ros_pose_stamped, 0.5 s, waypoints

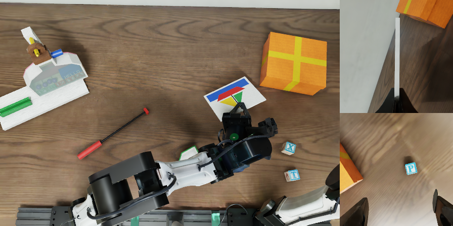R 329 -549 233, 33 -31 -89, -67 -74 1, 60. L 306 -180 151, 92 -25 -30, -37 -31 -87, 3. Camera 27 30 892, 33 -1 -95, 1 -100 2
right_pose: {position: {x: 0.3293, y: -0.5490, z: 0.2335}, orientation: {x: 0.907, y: -0.349, z: 0.218, w: 0.087}}
right_gripper: {position: 0.0599}
left_pose: {position: {x: 0.3061, y: -0.1795, z: 0.1510}, orientation: {x: -0.610, y: 0.528, z: -0.532, w: 0.256}}
left_gripper: {position: 0.0034}

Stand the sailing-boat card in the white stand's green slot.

right_pose: {position: {x: 0.3299, y: -0.5483, z: 0.2332}, orientation: {x: 0.909, y: -0.345, z: 0.219, w: 0.084}}
right_gripper: {position: 0.0603}
left_pose: {position: {x: 0.2597, y: -0.0111, z: 0.1887}, orientation: {x: -0.811, y: 0.271, z: -0.483, w: 0.188}}
left_gripper: {position: 0.0000}
